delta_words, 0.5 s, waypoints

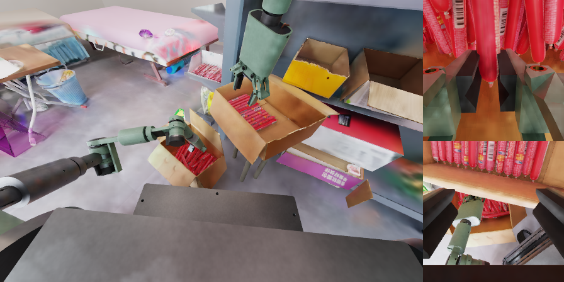R 102 266 392, -6 98 20, 54 20 -82, 62. L -59 691 484, 22 94 27, -77 0 64, 13. Base. Head 5 52. Camera 876, 0 79 62, 100 0 0

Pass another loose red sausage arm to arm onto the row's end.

R left 143 down 17 near 24 tipaway 16 ccw 12 tipleft 18 close 5 L left 18 up 168 near 24 tipnear 18 cw 5 tipright 7 close 13 E499499
